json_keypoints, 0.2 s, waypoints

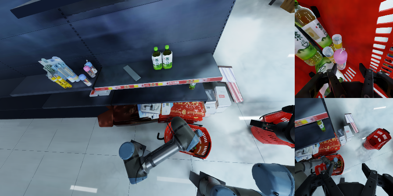R 373 -367 1023, 45 -1 -89, -1 -100 0, 87. L 266 -81 188, -51 42 -75, -78 14 61, 72. Camera 71 4 1596, 42 35 -84, 38 -90 -19
{"right": {"points": [318.4, -366.3, 1129.7, 373.2, -313.4, 1022.6, 372.1, -420.8, 1022.8]}, "left": {"points": [327.3, -131.1, 278.3, 230.5, -74.2, 215.8, 302.4, -87.3, 160.0]}}

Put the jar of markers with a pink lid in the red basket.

{"right": {"points": [318.4, -366.3, 1129.7, 373.2, -313.3, 1022.6, 372.1, -420.9, 1022.8]}, "left": {"points": [343.9, -145.1, 328.8, 247.3, -88.5, 265.7, 319.6, -102.0, 210.1]}}
